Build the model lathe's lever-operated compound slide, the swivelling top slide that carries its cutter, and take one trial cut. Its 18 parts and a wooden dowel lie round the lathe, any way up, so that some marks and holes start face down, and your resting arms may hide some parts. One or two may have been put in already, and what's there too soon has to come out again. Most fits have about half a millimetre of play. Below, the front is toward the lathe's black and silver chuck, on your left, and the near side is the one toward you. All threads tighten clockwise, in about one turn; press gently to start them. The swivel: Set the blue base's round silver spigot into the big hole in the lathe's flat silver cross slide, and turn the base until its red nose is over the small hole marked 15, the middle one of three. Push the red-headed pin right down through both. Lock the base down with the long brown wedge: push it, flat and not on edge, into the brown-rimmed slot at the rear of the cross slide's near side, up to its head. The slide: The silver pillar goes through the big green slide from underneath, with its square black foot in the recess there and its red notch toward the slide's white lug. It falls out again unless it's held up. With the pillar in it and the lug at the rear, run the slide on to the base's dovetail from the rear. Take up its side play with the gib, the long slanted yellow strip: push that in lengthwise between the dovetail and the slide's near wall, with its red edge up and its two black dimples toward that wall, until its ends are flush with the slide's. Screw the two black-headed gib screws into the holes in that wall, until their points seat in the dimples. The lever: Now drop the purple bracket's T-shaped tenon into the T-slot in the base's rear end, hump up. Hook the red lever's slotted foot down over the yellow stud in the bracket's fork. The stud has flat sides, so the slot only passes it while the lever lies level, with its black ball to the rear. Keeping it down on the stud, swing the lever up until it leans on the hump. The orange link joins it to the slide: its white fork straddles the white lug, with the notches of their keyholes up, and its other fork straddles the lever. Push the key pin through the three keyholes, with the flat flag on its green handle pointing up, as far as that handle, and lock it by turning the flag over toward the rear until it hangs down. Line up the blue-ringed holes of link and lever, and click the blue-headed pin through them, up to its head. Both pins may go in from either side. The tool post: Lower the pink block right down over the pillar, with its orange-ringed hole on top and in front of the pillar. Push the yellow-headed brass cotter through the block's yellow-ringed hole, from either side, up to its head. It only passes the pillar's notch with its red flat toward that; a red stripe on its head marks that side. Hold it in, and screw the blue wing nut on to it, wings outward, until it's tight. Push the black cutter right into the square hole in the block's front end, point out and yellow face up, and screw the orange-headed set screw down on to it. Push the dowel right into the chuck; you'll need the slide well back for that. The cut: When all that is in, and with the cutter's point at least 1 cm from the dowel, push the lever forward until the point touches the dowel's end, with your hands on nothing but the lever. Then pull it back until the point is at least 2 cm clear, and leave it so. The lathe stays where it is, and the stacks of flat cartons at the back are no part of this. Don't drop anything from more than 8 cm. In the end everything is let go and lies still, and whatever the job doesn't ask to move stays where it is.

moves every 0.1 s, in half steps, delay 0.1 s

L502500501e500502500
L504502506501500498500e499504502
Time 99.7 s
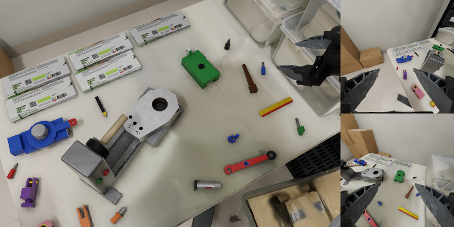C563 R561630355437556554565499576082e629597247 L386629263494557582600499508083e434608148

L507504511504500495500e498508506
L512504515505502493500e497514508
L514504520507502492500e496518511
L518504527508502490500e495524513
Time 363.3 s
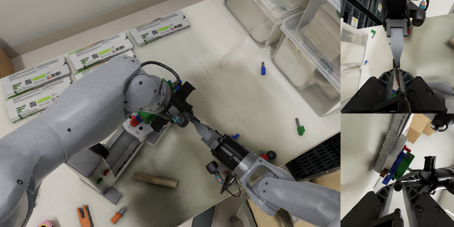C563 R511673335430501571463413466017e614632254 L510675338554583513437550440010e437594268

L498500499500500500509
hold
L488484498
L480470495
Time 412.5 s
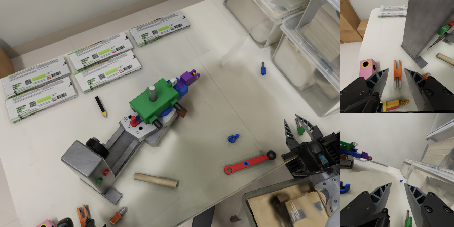C563 R579679340471506595590469530031e625603269 L440690273476578557592500539039e400590209

R546538453476522521500 L505500504
R528524469485512512500 L505500504
R519520475488508511500e505496479 L503500503
R524522474485512514500e506496477 L503500503
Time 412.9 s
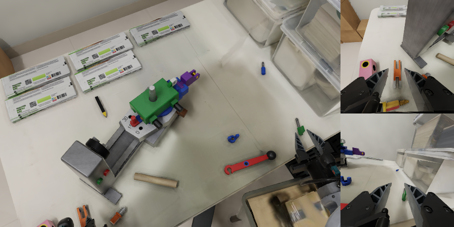C563 R587685332481516597596483521031e626602268 L441690273476578557592500539039e400590209

R531522471485514514500
R517512481490508509500
R512512491494506504500
R511516498496506505500
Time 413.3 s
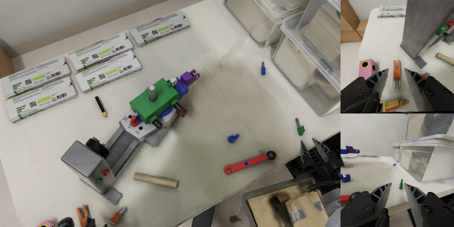C563 R592689328487523596598492516031e627601265 L441690273476578558592500538039e400590210

R511516500495504507500e504510472
R512510502496506505500
R513508500497506503500
R507508498
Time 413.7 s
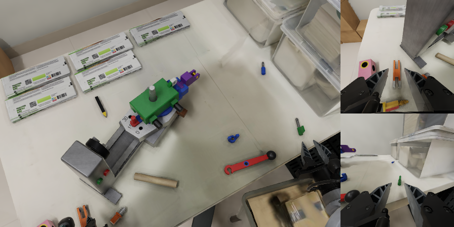C563 R594692328489526596599496513031e627603261 L441690274476578558592500538039e400590210

R506508500499502502500e502508465
R506508500497504503500e502508456
R513508498497506503500
R510504497
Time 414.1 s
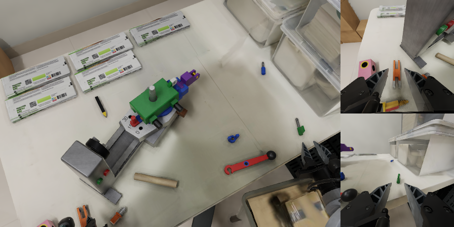C563 R594694328490527596599498511031e627604256 L441690274476578558592500538039e400590210

R504502499e500504477
Re500504477
R507500498
hold
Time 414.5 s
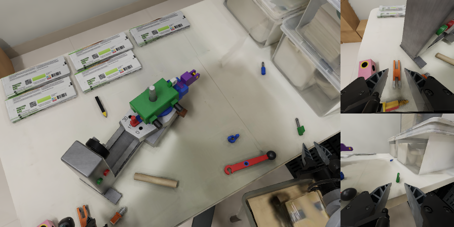C563 R595695328490528596599498511031e627605253 L441690274476578558592500538039e400590210

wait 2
R499508516500506500491 L496516505
R494516530500510500491 L492532512
R493508525501508503495e490532463 L494526506498498499500
R495508521e491530459 L498522506
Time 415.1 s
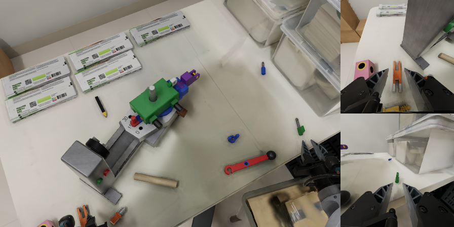C563 R594697331493528596600498508023e627608252 L440693275476578558592500538039e401592213

R504510520502506501500 L499522508
R500508523 L497522508
R497506520502504501500 L498518506
R497508514e490522475 L499516504
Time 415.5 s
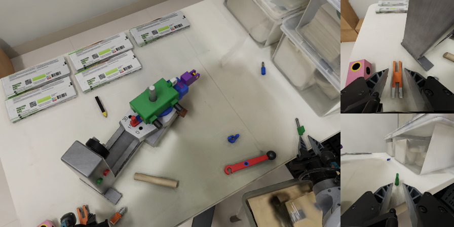C563 R594698335496528596600498505023e625612247 L439697277476578557592500539039e401594216

R496506511e489520471 L499514502
R501500509 L500508500
R499500508 L500506500
R499502510 L499508502
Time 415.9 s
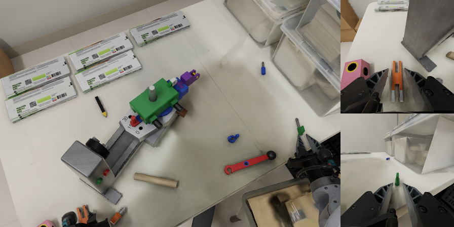C563 R594700337497528596600498504023e623616244 L439699278476578557592500539039e401595217

R498504512e493512485 L499512502
R497504509e491514482 L499510502
R500500506500502500477 L500506500501500498461
R499498504500500500477 L500502500501500498461
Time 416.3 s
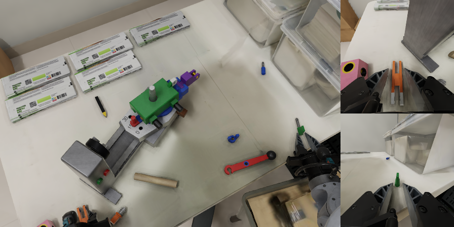C563 R594701338497528596600498504017e622617242 L439701278476578557592500539032e402596218

R499496504502500501489 L497502497500498500475
R499498502502500501489 L497502497500498500479
R497498503500500500489 L498502495500498500479
R497498501 L498502495500500500479
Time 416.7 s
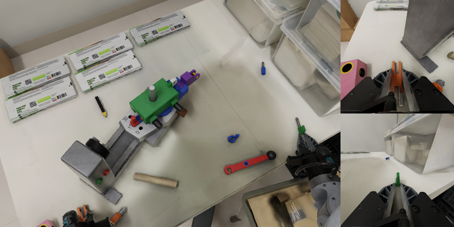C563 R594701338497528596600498504012e622618242 L439701279476578558592499539022e402596218

R497496501 L498502495
R497496501 L497502497
L496502494
L496502494
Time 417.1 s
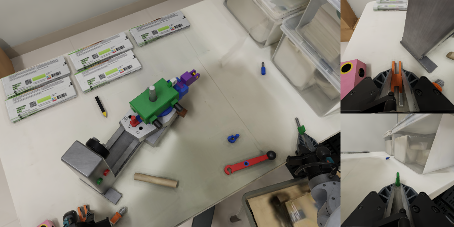C563 R594701338497528596600498504012e622617242 L439701279477578558592499538022e402596218

L496502494
L496502494
L496502494
L496502494
L497502497
L497502497
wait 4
R500480500 L499480497
R500458500 L501460498
R476442509502490501490 L528442499502508501490
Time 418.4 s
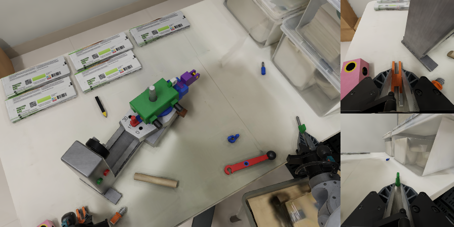C563 R594697339497528596600498504012e623615243 L439699277476579557592500538022e401595216

R455440514502480501490 L553438493502518501490
R440460521500476500490e510476514 L566452504503520499490
R433482521500476500490e501500515 L564464516503518499490
R432488525502478501490 L569468526503520499490
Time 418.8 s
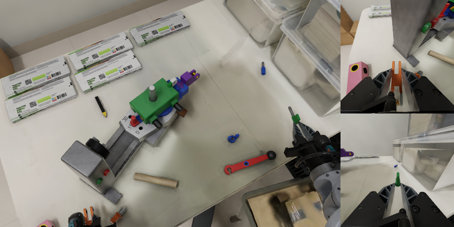C563 R585688342485528595599498517012e626608246 L448690276482579559596500529022e401591215

R454492518502486501490 L548478519501514498490
R454486516502486501490 L549480523503514499490
R441482518502482501490 L559476531503518499490
R428472524504480501490 L572472536503522499490
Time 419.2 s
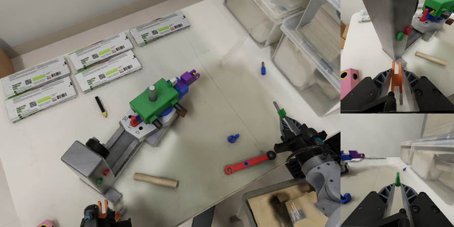C563 R574686346474527593596497528012e626609250 L457686280488579560598500520022e402590222

R454482516501486503490 L548480525503514499490
R455480514501486503490 L548478527503514499490
R447472518502484501490 L556476534500518500490
R435462524502480501490 L565468546503522499490
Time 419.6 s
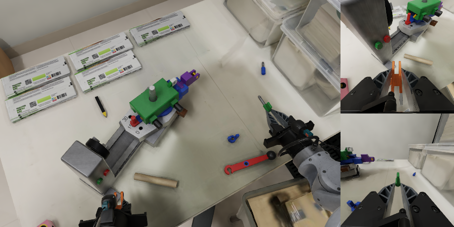C563 R564682349463526589592497539012e626608255 L466682285494579561599500510022e404590230

R459474515502488501490 L544478532504514499490
R457474515502488501490 L539476535504514499490
R445470517501484503490 L547472542503518499490
R433460521503482503490 L555464555503520499490
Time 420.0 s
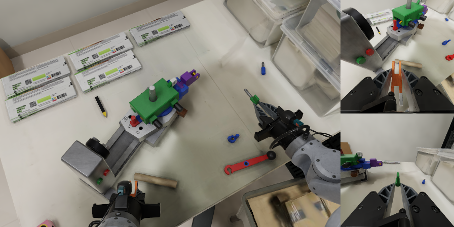C563 R554677352454526585588497548012e626607260 L474678291500579561600500500022e407588236

R459472515502488501490 L538476537503514499490
R456474510501488503490 L535474540504514499490
R445472511499486502490e495504520 L540470548502518501490
R432464512501482503490e493506525 L547462561504520499490
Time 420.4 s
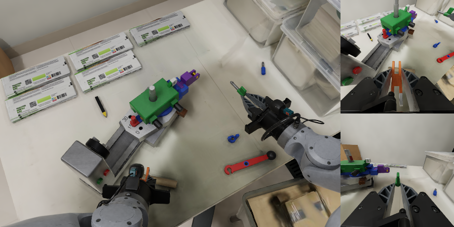C563 R544671355446525580583498556012e626606265 L481674299507579560599499489022e410585241

R456474510503490503490 L530474540504512499490e513492517
R455482514501490503490 L529474540502512501490
R441484518499488502490 L537470551500518500490
R434472526501486503490 L541460565504520499490
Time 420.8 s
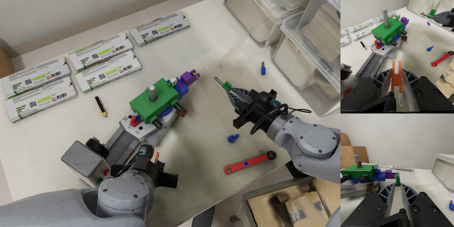C563 R533667357439524575577499564012e624607269 L486670307513580559598500480022e412582245

R462480518503492503490 L537462564504520499490
R488488511 L535462563503520499490
L533462564503518499490
L534464567504518499490
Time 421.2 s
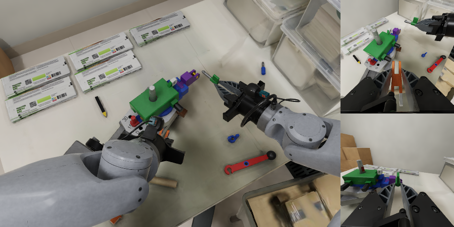C563 R526664359435522572574499567012e622609273 L492663320521579557594499467022e416578249

L536466568502520501490
L535468565502520501490
L533470569504520499490
L535474569503520499490
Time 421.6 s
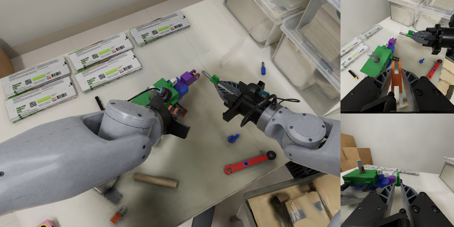C563 R526664359435522572574499567012e622610273 L497658332528579554589499455022e421575254

L533476569502518501490
L533480569504520501490
L533488571503520499490
L531492570502518501490
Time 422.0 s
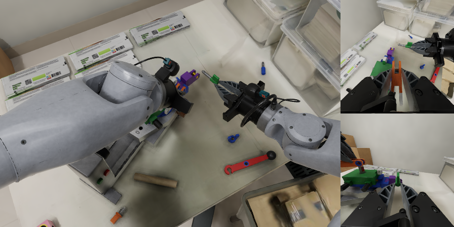C563 R526664359435522572574499567012e622610273 L501654346536579550582499443022e429574261

L529502567502518501490
L528508565502520501490
L524512559500518500490
L522508541500512500490
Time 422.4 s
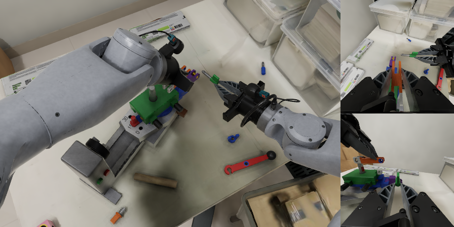C563 R526664359435522572574499567012e622610273 L504655360542579545574499433022e438577268

L521514531502508501490
L523518525502508501490
L522518521500508500490
L520512515501508498490
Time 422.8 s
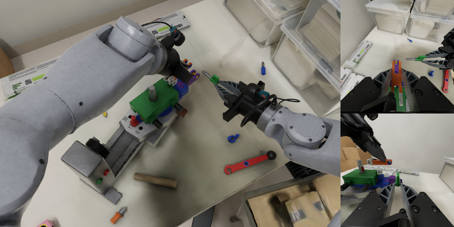C563 R526664359435522572574499567012e622610273 L505658366544579543571499429022e446581272

L519510513503508499490
L518508510502506501490
L521506507
L521506505
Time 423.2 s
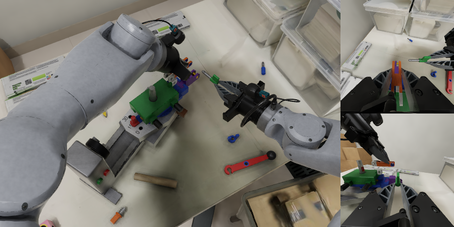C563 R526664359435522572574499567012e622610273 L505660369545579542569500428022e450584273

L520506505500506500490
L520506505501508498490
L519504507
L518504502
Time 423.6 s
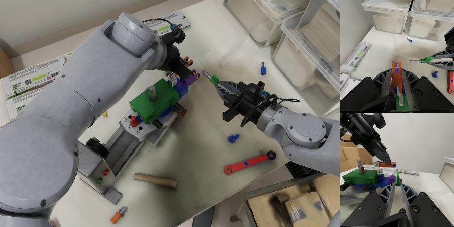C563 R526664359435522572574499567012e622610273 L506661371546579541568499426022e453585274

L520500498
L520498498
L518498498
L518498498
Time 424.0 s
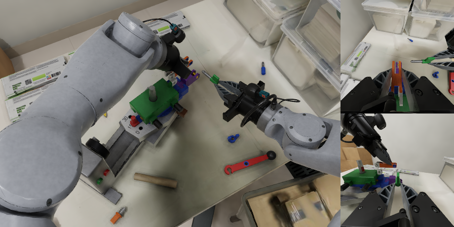C563 R526664359435522572574499567012e622610273 L506662371546579541568499426022e454586274

L518500496
L518500496
L518498498
L515498499
L518498498
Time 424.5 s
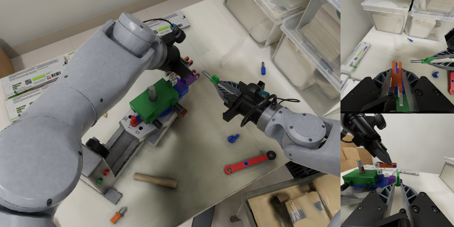C563 R526664359435522572574499567012e622610273 L506662371546579541568499426022e454586274

L518498496
L518498498
L518498498
L518498498
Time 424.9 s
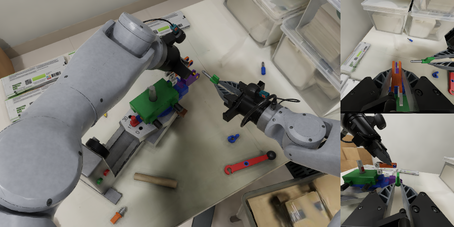C563 R526664359435522572574499567011e622610273 L506662371546579541568499426022e453587274

L518498498
L518498498
L518498498
L518498498e494526498
L518498498e485554495
L517494500500500494490e482570490
L513492500499498491490e491570488
L515492499499498491490
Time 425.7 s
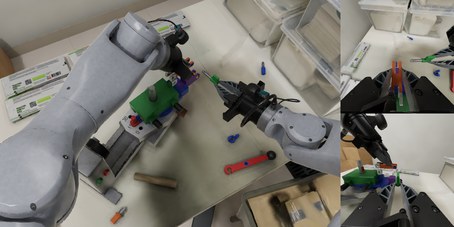C563 R526664359435522572574499567011e622610273 L507662371544580541566502425022e452595273

L513494500500500494490
L506496502
L506494502
L508494501
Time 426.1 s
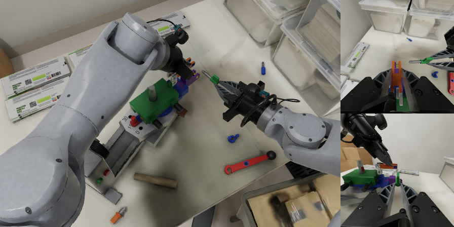C563 R526664359435522572574499567011e622610273 L507662371546579541567500425022e451600273

L508494501
L508494501
L508494501
L508494501
L508494501
L508494501
L506496502
L504496501
L504498501
L504498499
L504498499
L504498499
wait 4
L504506499501498498490
L506510500
